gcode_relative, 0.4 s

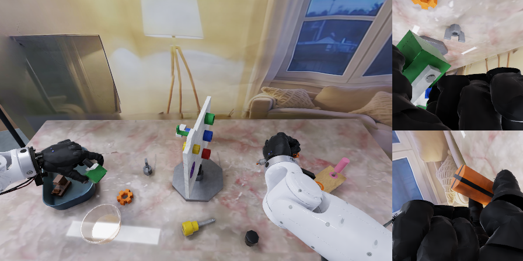R 498 -277 207, 29 -43 -85, -94 4 -34, 20, tips -10 -133 178, -12 -169 181, -18 -134 104, -4 -136 98, 14 -135 95. L 462 306 170, -29 -71 -65, 90 -43 6, 41, tips 3 124 198, 4 181 186, 1 131 108, 14 131 99, 30 132 94. Camera 91 -13 720, 71 0 -71, 1 -100 0

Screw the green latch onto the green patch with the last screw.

T1 G91 G1 X10.9 Y15.8 Z11.5 A6.5 B-4.0 C1.7 S0.4
T2 G91 G1 X27.2 Y-33.5 Z14.3 A-4.9 B2.6 C1.1 S0.0
